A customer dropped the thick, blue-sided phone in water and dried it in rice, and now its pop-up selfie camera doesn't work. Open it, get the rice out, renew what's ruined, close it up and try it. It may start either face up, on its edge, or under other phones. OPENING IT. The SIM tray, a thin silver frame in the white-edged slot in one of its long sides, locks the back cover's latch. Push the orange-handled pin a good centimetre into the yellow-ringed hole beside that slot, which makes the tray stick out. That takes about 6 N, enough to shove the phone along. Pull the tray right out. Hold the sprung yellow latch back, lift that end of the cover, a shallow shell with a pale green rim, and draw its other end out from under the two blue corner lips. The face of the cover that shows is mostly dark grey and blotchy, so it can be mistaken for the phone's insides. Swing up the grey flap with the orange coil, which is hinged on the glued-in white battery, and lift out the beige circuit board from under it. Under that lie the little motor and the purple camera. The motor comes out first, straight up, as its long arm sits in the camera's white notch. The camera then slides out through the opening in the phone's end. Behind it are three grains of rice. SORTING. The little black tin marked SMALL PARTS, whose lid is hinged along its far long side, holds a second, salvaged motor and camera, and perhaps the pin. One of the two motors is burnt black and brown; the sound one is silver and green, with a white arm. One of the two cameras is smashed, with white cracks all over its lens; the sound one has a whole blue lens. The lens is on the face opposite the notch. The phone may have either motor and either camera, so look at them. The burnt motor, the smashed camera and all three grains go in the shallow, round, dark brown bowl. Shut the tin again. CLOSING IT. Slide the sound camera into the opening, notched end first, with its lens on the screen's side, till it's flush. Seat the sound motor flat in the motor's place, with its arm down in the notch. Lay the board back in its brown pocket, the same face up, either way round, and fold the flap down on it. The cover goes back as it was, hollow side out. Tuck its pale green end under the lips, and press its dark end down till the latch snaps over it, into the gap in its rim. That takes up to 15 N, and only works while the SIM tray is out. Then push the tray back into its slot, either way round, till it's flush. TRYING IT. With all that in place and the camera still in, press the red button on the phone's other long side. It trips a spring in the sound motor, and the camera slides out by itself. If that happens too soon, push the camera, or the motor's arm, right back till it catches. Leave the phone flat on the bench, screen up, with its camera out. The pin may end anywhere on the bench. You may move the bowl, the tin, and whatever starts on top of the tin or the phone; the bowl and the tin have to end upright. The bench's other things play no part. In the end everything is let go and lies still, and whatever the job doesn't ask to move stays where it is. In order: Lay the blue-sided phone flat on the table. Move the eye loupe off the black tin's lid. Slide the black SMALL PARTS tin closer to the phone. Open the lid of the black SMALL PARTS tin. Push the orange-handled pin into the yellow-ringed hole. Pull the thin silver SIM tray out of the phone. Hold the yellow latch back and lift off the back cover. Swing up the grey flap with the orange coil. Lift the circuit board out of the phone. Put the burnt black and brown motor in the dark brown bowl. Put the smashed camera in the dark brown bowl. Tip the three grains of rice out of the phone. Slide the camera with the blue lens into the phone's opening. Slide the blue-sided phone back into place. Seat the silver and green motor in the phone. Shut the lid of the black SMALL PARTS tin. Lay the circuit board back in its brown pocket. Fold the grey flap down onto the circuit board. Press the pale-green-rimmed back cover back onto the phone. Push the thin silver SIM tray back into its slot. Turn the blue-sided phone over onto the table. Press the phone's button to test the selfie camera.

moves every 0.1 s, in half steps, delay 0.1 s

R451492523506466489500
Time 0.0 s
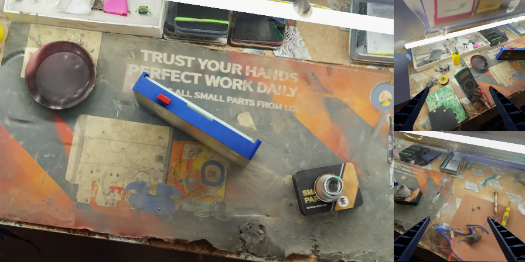C579 R598669249479556580597500525101e584646140 L398638276543556570586497449101e372638178

R404486546511432478500
R383480559519418477500
R385480557525418478500
R385480557532422483500
R383478557534422485500e561494604
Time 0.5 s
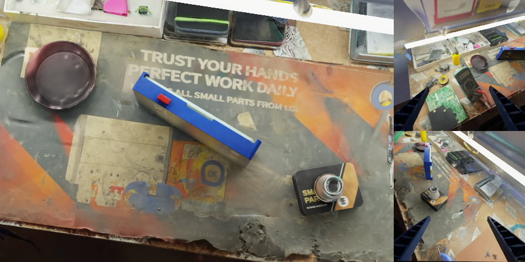C579 R574665261444552565563476574101e597648156 L398638276543556570586497449101e372638178

R383478555539424490500e552492612
R385478555544428494500
R383478557546432499500
R381476558551432503500
R377482556535440501500
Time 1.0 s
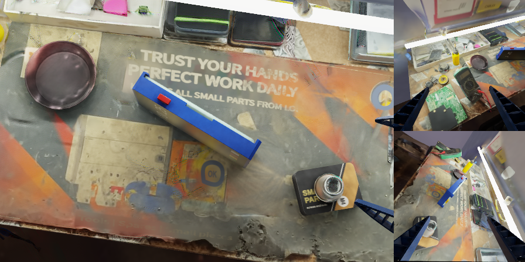C579 R544660274414537534506440580101e606649186 L398638276543556570586497449101e372638178

R371486557518448495500e478494671
R374498552487466478489e472454670
R379510546458484462489
R402512534450502451486
R417512526450514445492
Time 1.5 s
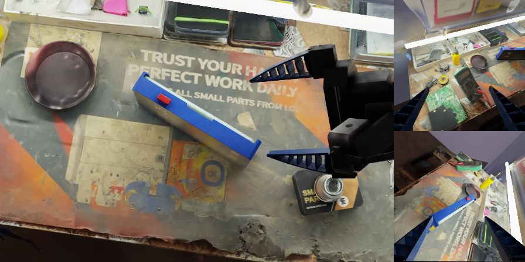C579 R514663287415552503474453585090e599643226 L398638276543556570586497449101e372638178

R434514520454528444489
R442516516459534443493e414402587
R451518513465542442490e407400572
R460520514471548438493
R461520510481552440490
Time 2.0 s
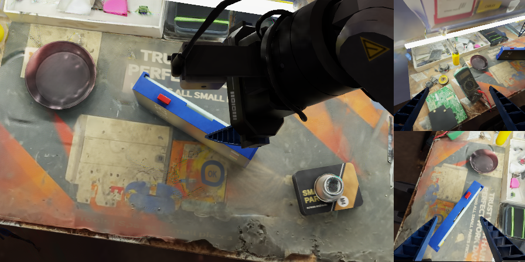C579 R500669291451587495497503600074e578621250 L398638276543556570586497449101e372638178

R463518509487558441493
R467518507494560442491e364422522
R469518509502562441494e347416502
R483508510505536465500
R497498508504508487500
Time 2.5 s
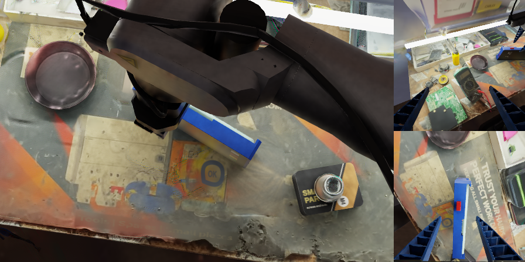C579 R492674292497600500550502587061e547605257 L398638276543556570586497449101e372638178

R505500503
R500500500
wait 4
R501518496
R505538491502502502500
R505548493
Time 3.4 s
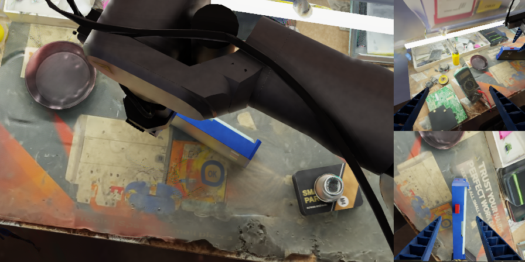C579 R492676293500600502552499585061e543603257 L398638276543556570586497449101e372638178

R506548497e502504502
R502536498e494496499
R504522499
R500508500500498500460
R500504500500498500460
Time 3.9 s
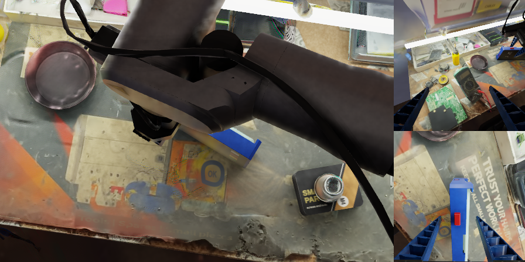C579 R493684292499600502553499585054e545604257 L398638276543556570586497449101e372638178

R498502500500500500464
R498502500500500500483
R498502500500500500487
R498502500500500500487
R498502500500500500487
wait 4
R500476498 L547526503505532495500
R500452498 L594554505509562493500
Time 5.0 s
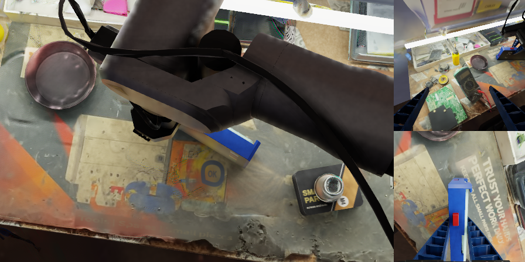C579 R493684292500600502552499585025e546604257 L399639276547556569584498445101e372638179

R495444491500466512490 L612566506512572486500e488524546
R493452483497430525490 L612564506514572484500e485514553
R494460475500420530490 L608566507515568480500
R496462472503422532490 L612562506519568479500
R494462471509422533490 L614552506526568484500
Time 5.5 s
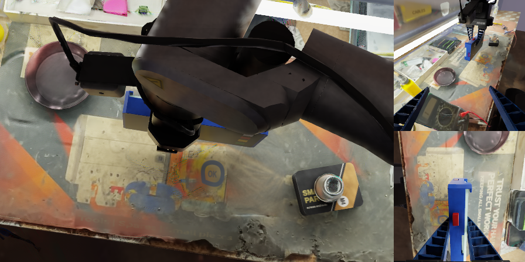C579 R492674287484599497505504600025e555603255 L427655277586539533535503406101e369646194

R496462472513422534490e568506480 L616542506534568487500e499512617
R496462470517424536490e568508478 L615524510546568493500e506498626
R498460474522426537490 L609512513551564501500
R496460472525426537490 L601490512559564506500
R496462474528428538490 L595476513564562507500
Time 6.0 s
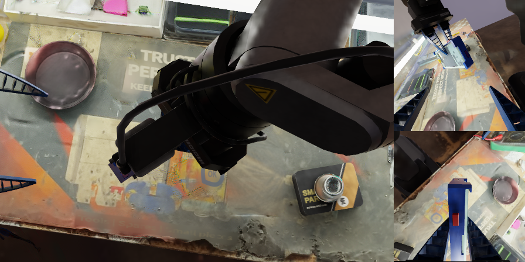C579 R490665280459591490438480576025e572607251 L455663279594531490477540411101e372649224

R496462472532430540490 L587460516566558511500e550460626
R498462472536434541490 L581452515566558511500e558440619
R498460472540436541490 L569448514566558513500
R498460474542438540490 L569444514565558513500
R498476486524466525490 L540464508538534509500e535418549
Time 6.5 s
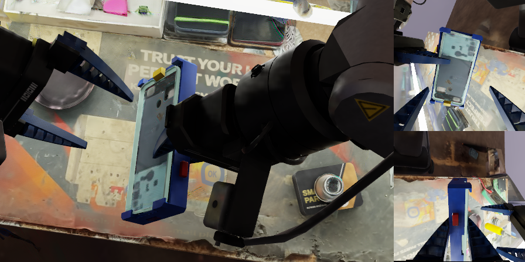C579 R489655272438577484422439512025e584616246 L475653282578553467438573471101e385641253

R500490498505494509490 L510486503511508505500e508462511
R500494500
R500494500
R498494502
R498494502
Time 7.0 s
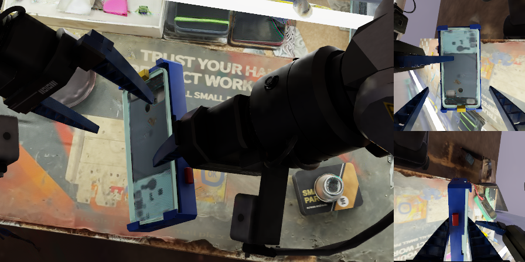C579 R489654271434573483426433501025e587619244 L478650283573559466434573484101e389631259

R498496502
hold
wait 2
L516516496498502500500
L529530492
L534534487498504502500
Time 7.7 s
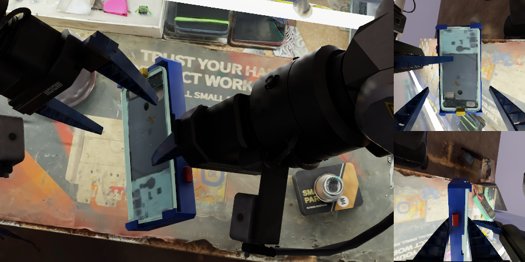C579 R489653271434573483426433501025e587619244 L480652283573559466434573484101e389632259

L532530485e503490504
L530524486e498482500
L521520489
L511512492500500500474
L504504497500500500474
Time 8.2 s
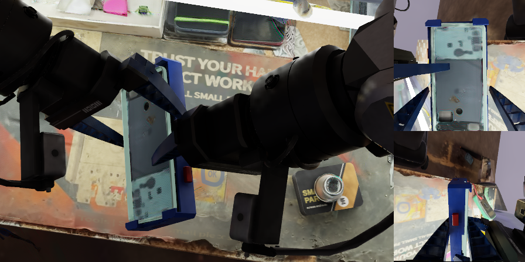C579 R489653271434573483426433501025e587619244 L487658280572559464433573485096e391631260

L500502500500500500485
L500500500500500500488
L500500500500500500488
L500500500500500500488
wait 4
R500500500500500500514
hold
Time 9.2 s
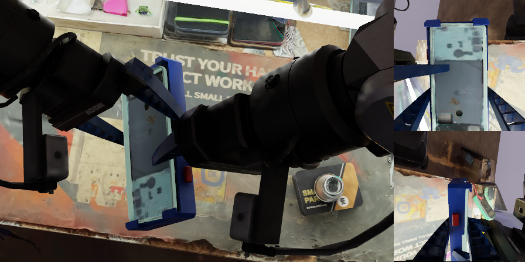C579 R489653271434573483426433501026e587619244 L487658279572559465433573485088e391632260

R502500498500500500516
R502502498500500498507
R502502500500500498520e501484496 Le495478497
R502502500500500498517e503482495 Le493474497
R521482505500502498510
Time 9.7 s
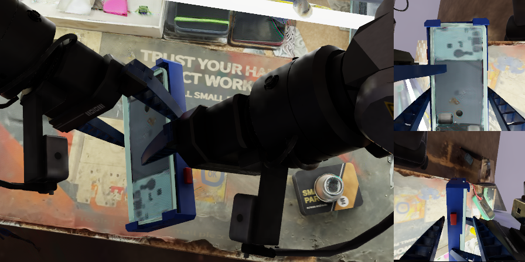C579 R488653271434573483426433501054e587617244 L487658279572559464433573484088e390630260

R533462507
R540450512
R540450512
R569506504510498482500 L497530508485476522490e498468498
R595560498519496461500e527466460 L492558517468452545490e505458503
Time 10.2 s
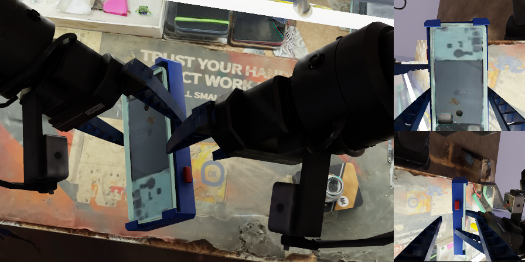C579 R498646273436575484424435500059e589613240 L487659280572560466432570480088e390628260

R608586491519494451500e528464458 L489572520467444551490
R607586489519494451500 L491570520471442549490
R607586489517494453495 L491568520472438546490
R607586487517494451495 L493568519476436544490
R607586485515494451494 L492570517479434539490
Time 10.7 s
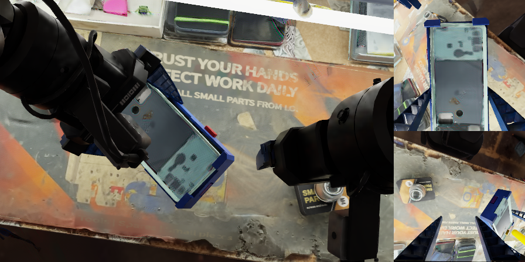C579 R525666273473596499405473488056e595608232 L485677285556581481438525426088e394621262

R607586483513492452500 L490570518481432539490
R562552485504496471500e506484483 L491568520485428537490
R518520485497498492500e498474488 L493568519489428534490e536512523
L493540509495462519490e520516515
R503500495 L500514498499494504490
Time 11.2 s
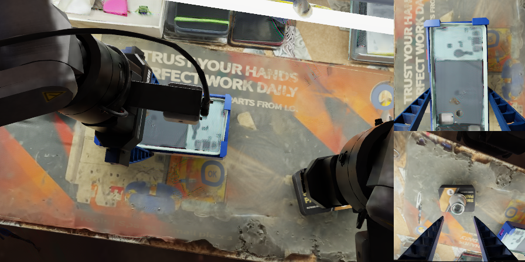C579 R541679271498600506401499483052e597606228 L483694290535594496491499400088e401619266

R501500496
R499502496
hold
hold
hold
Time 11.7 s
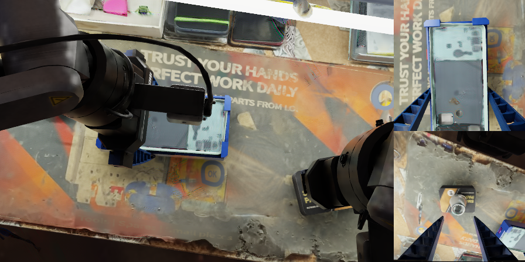C579 R542679270498600505401499483052e597605228 L483695290534594496493499400088e402620267

hold
hold
hold
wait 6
L498510500
L498520500
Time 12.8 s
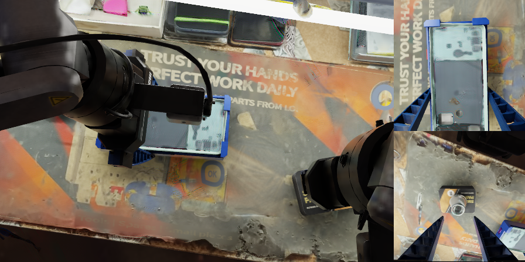C579 R542679270498600505401499483052e597605228 L483695290534594497492499400088e402620267

L498522498
L500518498
L500510498500500500514
L500508498
L497506496498500500510
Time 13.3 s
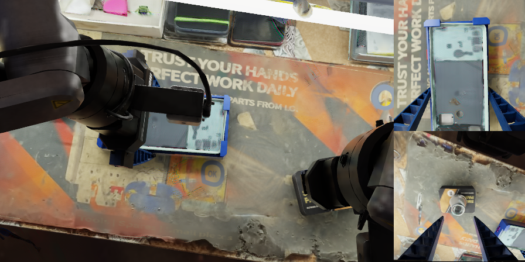C579 R542679270498600505401499483052e597605228 L483697291534594498492500400095e401621267

L497504496
L497504496
L498504498
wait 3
R503508493 L480498501498500488500
R504518485 L462496503499498476500
R504528487 L450494505498496474500
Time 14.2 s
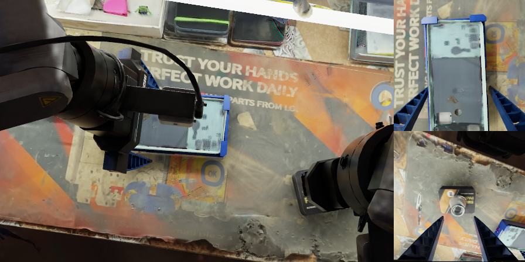C579 R542680270498600506402499483052e597605228 L481698290540592496492500400100e397622264

R503534493 L452492503496498472500
R502526498e498490498 L452492505496498472500
R502516498e496484499 L451494509496496472500
R502502502502500498463 L471498506498496484500
R500500500502500500463 L488506504499496496500
